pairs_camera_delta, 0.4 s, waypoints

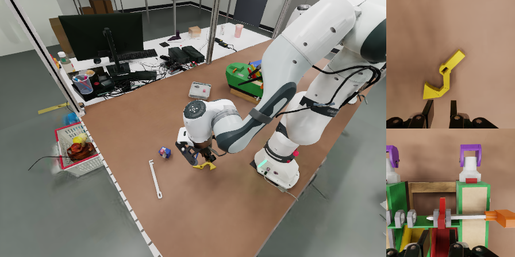R 520 -386 1097, -9 65 76, -58 58 -57, 28. L 59 133 782, 14 54 83, -59 -63 51, 24. Camera 752, 7 -67 -74

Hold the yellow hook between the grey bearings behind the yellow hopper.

R: position x=+0 y=+0 z=+0 grip=+1 | L: position x=-2 y=+45 z=+58 rotation rx=-0.5 ry=+1.1 rz=+0.7 grip=-1
